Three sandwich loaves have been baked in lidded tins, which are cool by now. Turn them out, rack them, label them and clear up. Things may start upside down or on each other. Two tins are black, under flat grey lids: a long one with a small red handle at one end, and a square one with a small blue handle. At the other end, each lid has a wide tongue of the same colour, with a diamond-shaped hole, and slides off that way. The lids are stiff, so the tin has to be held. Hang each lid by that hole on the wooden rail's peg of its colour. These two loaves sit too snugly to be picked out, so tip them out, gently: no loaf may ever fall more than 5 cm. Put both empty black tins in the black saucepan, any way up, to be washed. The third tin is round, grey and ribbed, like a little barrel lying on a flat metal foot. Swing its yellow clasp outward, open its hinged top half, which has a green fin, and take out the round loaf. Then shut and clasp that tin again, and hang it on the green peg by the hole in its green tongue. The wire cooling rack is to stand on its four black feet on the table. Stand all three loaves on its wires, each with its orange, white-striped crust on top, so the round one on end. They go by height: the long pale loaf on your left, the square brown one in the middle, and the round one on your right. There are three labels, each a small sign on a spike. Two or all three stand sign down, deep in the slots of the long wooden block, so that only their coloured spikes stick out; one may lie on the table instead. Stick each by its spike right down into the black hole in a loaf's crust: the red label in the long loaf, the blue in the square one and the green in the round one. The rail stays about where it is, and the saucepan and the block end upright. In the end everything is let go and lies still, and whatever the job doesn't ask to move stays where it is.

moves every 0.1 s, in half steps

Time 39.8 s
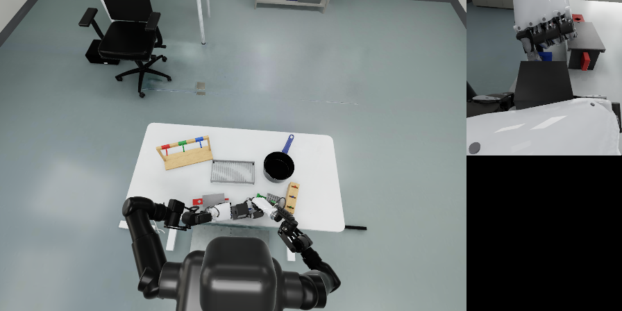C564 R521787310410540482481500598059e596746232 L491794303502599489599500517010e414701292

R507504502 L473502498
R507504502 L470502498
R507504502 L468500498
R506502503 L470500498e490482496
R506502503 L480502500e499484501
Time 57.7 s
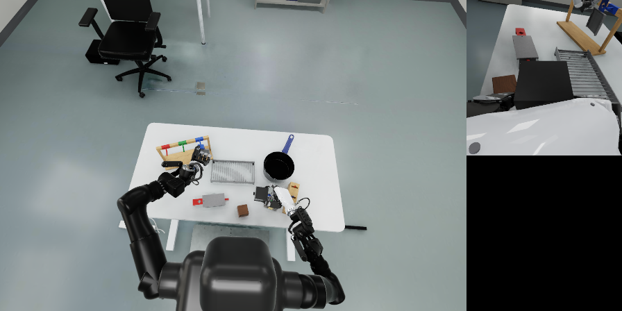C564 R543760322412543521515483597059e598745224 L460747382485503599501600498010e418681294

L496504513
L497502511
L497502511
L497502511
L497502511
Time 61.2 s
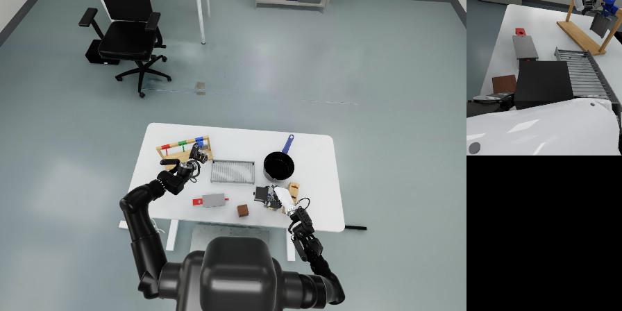C564 R543760322412543521515483597059e598745224 L457750386485503599501600497027e419684294

L487496493
L489498494
L490498496
L492498494
L492498494
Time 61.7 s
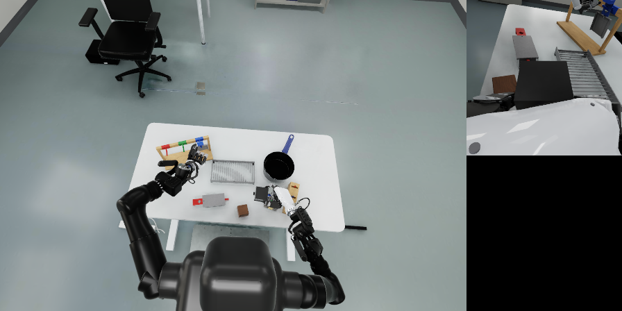C564 R543760322412543521515483597059e598745224 L455750384485503599501600497027e417683293

L492498494
L489498494
L489498494
L489496494
L492496494
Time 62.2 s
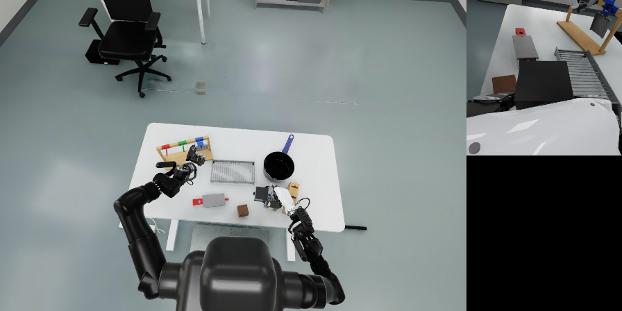C564 R543760322412543521515483597059e598745224 L453750383485503599501600497027e415683292

L492498494
L492498494
L493498498
L494498500
hold
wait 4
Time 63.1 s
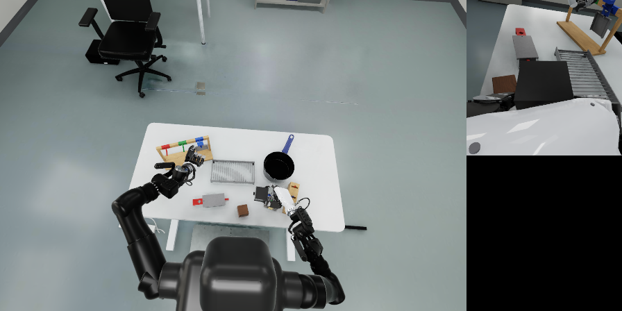C564 R543760322412543521515483597059e598745225 L452750382485503599501600498027e414682292

hold
R496498501499496499490e501498507
R484496504501490496490e505496520
R473490509506484489490e509494536
R460488511506478483490e512488553
R453482515509472478490e516482568
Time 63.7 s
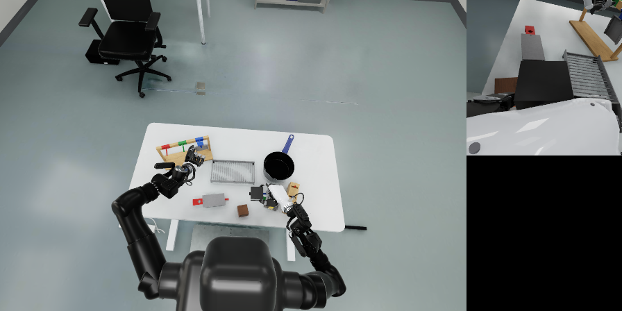C564 R536758323414551510500480598059e600742233 L452750382485502599501600498027e414682292

R454480516512468469490e517472578
R460480519513466465490e515462585
R470480521515468458490e515452588
R483478525516470454490e514440587
R499476531518472449490e512432582
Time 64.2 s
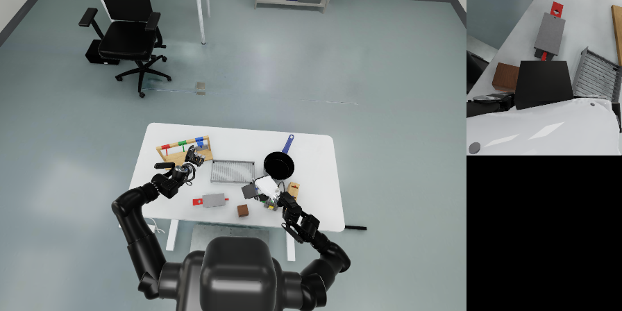C564 R528755327434575495467477591059e604733252 L452750382485502599501600498027e414682292

R516472537519478448490e510424574
R527466543519482448490e507420565
R540460547521488449490e505418554
R549454548519492454490e503420544
R553452543516496456490e502424531
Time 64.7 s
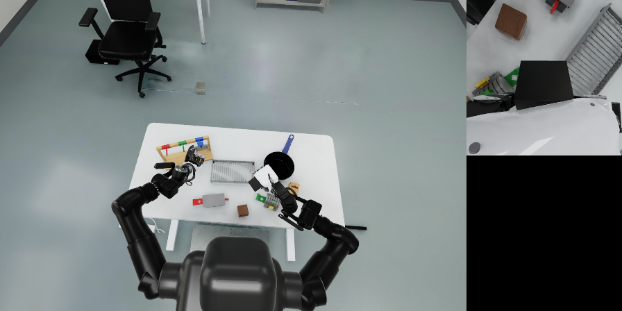C564 R537748337478598502443486581059e605713267 L452750382485502599501600498027e414682292

R551450542516500462490e501432524
R545452535515502469490e500444517
R536462526512502478490e500460508
R522476517507502487490e501476504
R510490507503502494490e500490503
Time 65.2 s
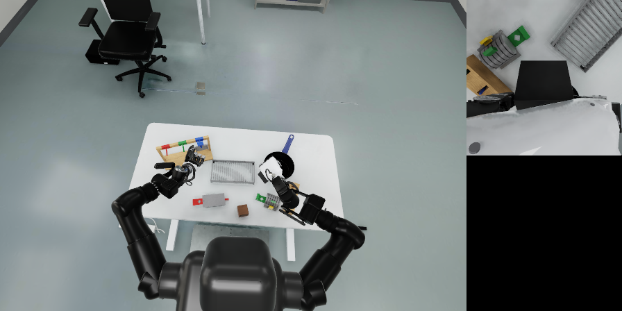C564 R545739343498599511441490581059e605702271 L452750382485502599501600498027e414682292

R504498501
hold
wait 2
R505510509e497500503
R516534531501506496490e491504508
R536564557503514489490e481510518
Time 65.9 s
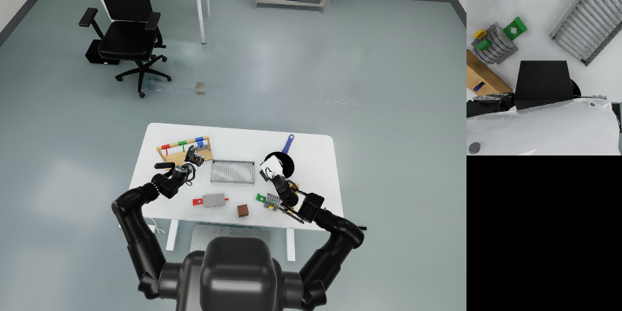C564 R549744348502599512444491583059e604702272 L452750382485502599501600498027e414682292

R551588573506514480490e471514525
R565600579510510471490e466516528
R572600575513504465490e463516528
R569584566515496461490e463516528
R561562558515490461490e466514522
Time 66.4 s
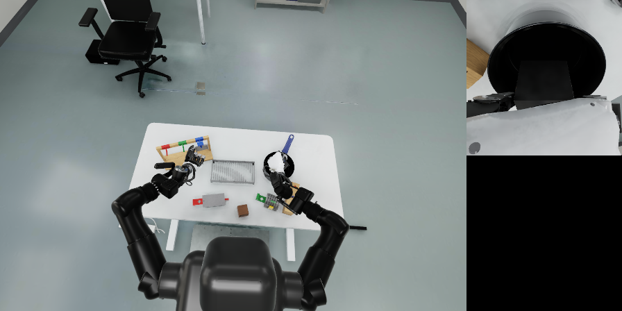C564 R565765365529593523446496584059e597706278 L452750382485502599501600498027e414682292

R544542543512488466490e470510518
R525522526507492479490e481506512
R505506511503496492490e491502505
R499498504
hold
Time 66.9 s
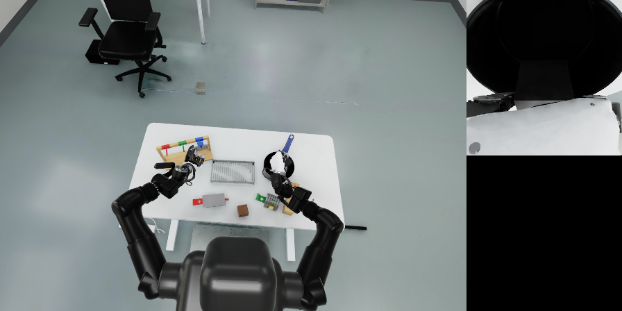C564 R571771371542586530441500581059e593707280 L452750382485502599501600498027e414682292

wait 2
R499510501
R499520501
R499526499
R499526499
R501526499
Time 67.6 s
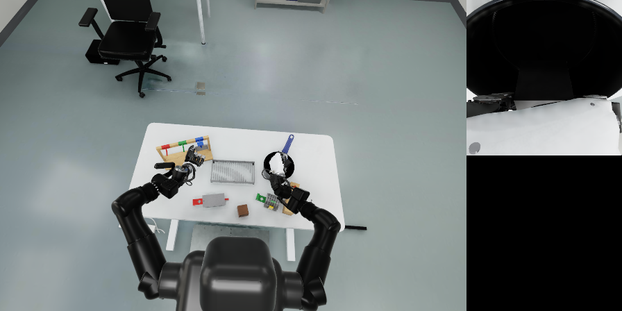C564 R571776371542586530441500581059e591710280 L452750382485502599501600498027e414682292

R501526499
R500516500
R499514499
R500516500
R500518500
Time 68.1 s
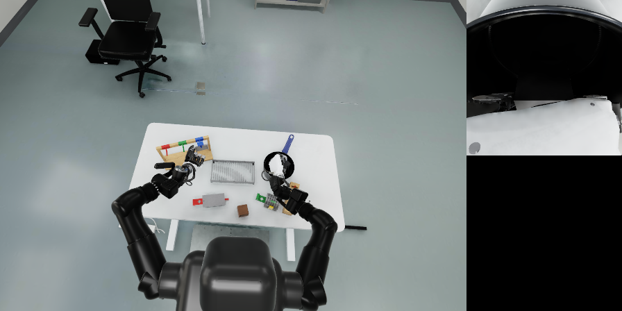C564 R571780371542586530441500581059e590712280 L452750382485502599501600498027e414682292

R499516499
R499516499
R500516500e489502505
R500512500e490498507
hold
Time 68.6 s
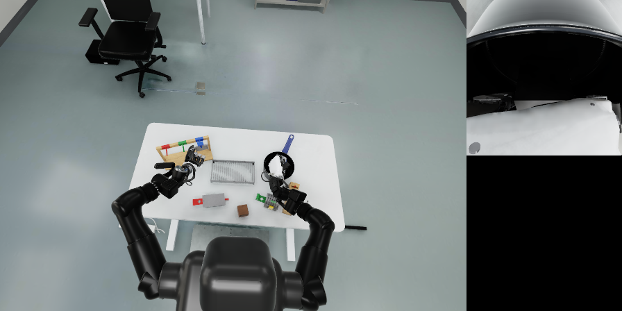C564 R571783371542586530441501581059e588714281 L452750382485502599501600498027e414682292

hold
hold
hold
R500502500500500500526 L500500500500500500540
R500502500500500500526 L500500500500500500540
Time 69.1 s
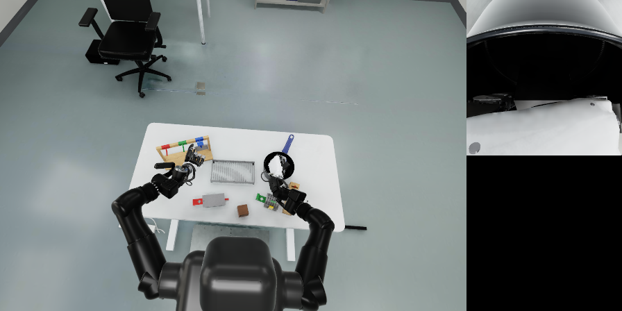C564 R571783371542585530441500581066e588714281 L452750382485502599501600498056e414682292

R499500499500500500517 L500500500500500500523
R500500500500500500506 L500500500500500500508
hold
hold
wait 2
R500488500
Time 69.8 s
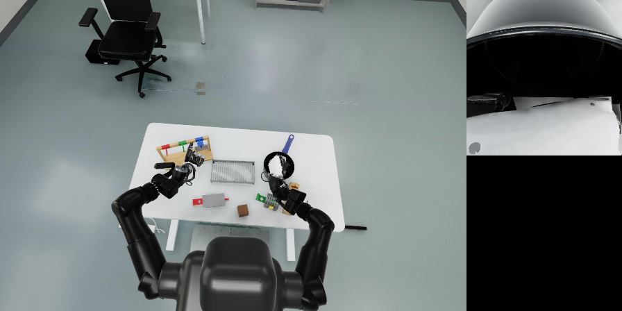C564 R571783371542585530441500581075e588714281 L452750382485502599501600498070e414682292

R500476500
R501468501
R501474501
R501474501500502500496
R500470500
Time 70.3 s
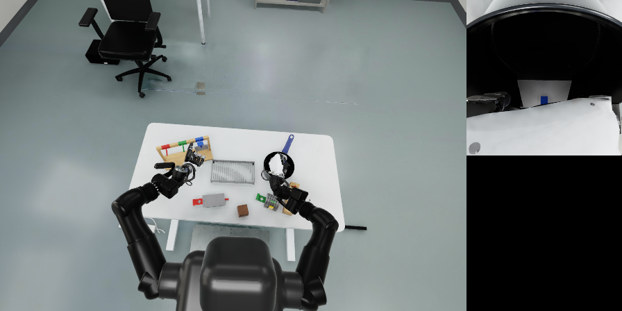C564 R571778371543586530441501581075e590710281 L452750382485502599501600498070e414682292

R499464501
R501470501
R501470501
R501470501
R501466501
